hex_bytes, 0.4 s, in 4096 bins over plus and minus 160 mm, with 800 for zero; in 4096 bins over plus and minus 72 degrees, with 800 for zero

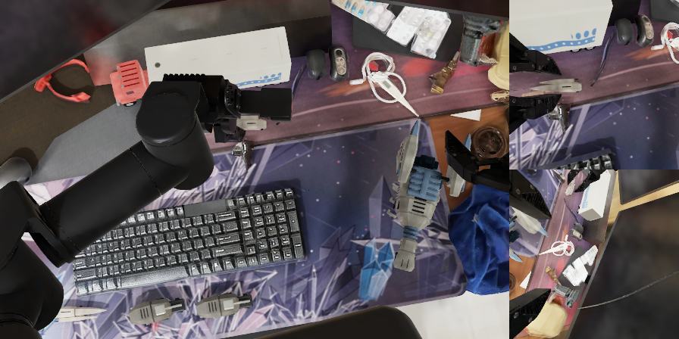R 323 887 264, -36 58 73, 90 1 44, 108. L -29 1069 302, 22 97 12, -5 13 -99, 33. Camera 1088, 0 98 20, 100 0 0

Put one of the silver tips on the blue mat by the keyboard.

8008008008008008000007F7803818800800800BB7
